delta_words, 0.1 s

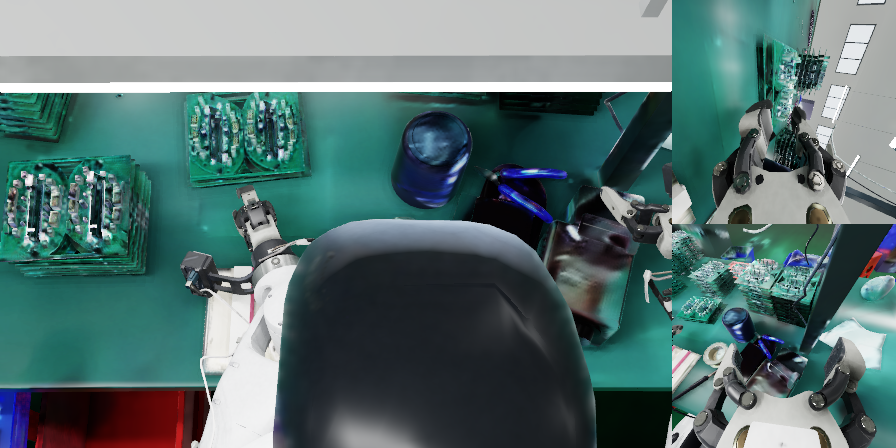R 382 915 444, -26 29 92, 96 -2 27, 120. L -127 1114 498, -34 36 87, -15 -93 33, 24. Camera 1194, 0 92 38, 100 0 0

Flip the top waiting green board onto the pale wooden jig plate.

L right 11 down 3 away 17 ccw 1 tipleft 1 open 1
